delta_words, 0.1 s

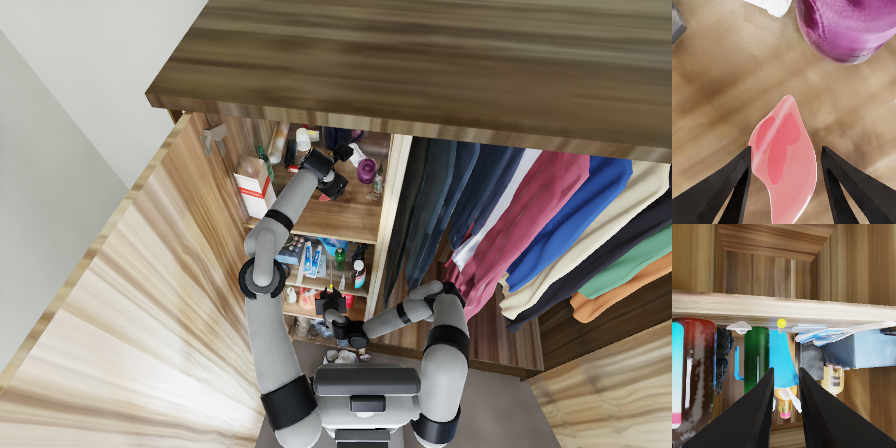R -40 1200 490, -6 50 87, -100 0 -7, 20. L -19 846 663, 27 90 34, 76 2 -65, 54. Camera 860, -1 84 54, 100 2 0

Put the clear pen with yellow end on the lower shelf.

R right 0 tipaway 0 open 1 L left 4 away 4 tipaway 0 close 5
